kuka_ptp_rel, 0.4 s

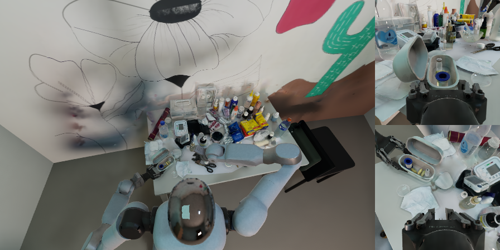R joints 33 49 -90 118 86 -42 11, 421 -30 161, 29 36 -89, 92 -35 16, 22. L joints 94 -51 -28 -96 -22 -4 36, 406 183 24, 63 -69 -37, -74 -67 0, 61. Camera -101 19 1410, 53 -1 -85, 0 -100 1

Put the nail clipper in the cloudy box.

R: PTP_REL {A1 11.87, A2 -4.08, A3 -14.06, A4 -0.33, A5 -22.45, A6 11.36, A7 -23.30}
R: GRIP(21.1)
L: GRIP(45.1)
